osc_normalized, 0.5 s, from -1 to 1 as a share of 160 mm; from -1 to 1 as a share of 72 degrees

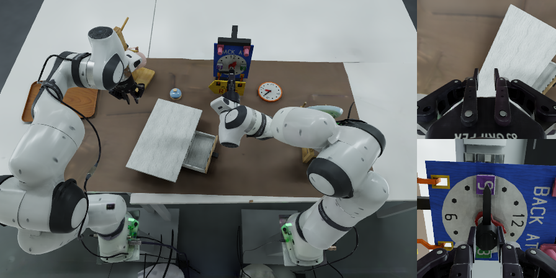R 595 -88 246, 100 -5 0, 0 4 100, 26. L 430 318 276, 0 0 -100, 13 -99 0, 28. Camera -168 -4 1145, 44 1 -90, 2 -100 0

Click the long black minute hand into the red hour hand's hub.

[0.017, -0.002, -0.001, 0.000, 0.000, 0.000, 1.00, 0.000, 0.000, 0.000, 0.000, 0.000, 0.000, 0.36]
